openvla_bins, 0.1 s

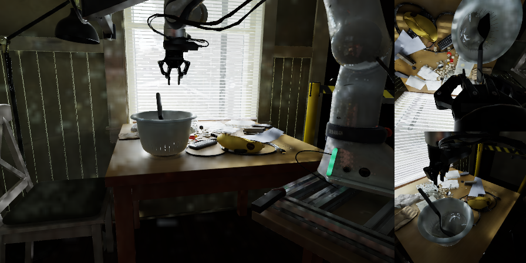R -101 -214 1091, -5 92 39, -95 8 -29, 41. Camera 322, 1 -98 -22

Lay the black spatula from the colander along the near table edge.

118 134 129 140 140 119 117
